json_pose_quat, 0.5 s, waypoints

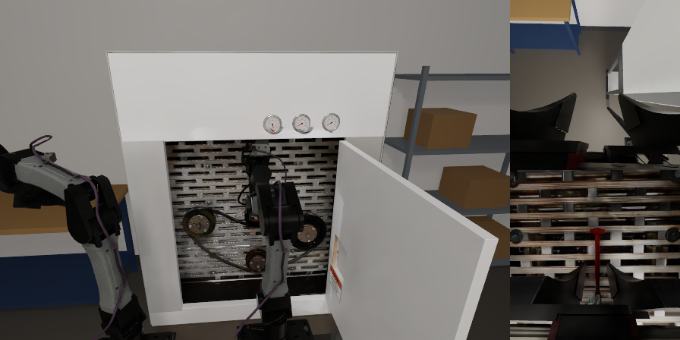R 411 -177 598, 69 -2 72, -2 -100 -1, 44. L 277 462 464, 84 0 -54, 0 -100 0, 87. Camera -594 -70 871, 93 -10 -35, -11 -99 0
{"right": {"position": [0.411, -0.177, 0.598], "rotation": [0.007, 0.371, -0.010, 0.928], "gripper": 0.044}, "left": {"position": [0.277, 0.462, 0.464], "rotation": [0.002, 0.877, 0.000, 0.481], "gripper": 0.087}}

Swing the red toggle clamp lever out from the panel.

{"right": {"position": [0.411, -0.177, 0.600], "rotation": [0.002, 0.366, 0.000, 0.931]}}
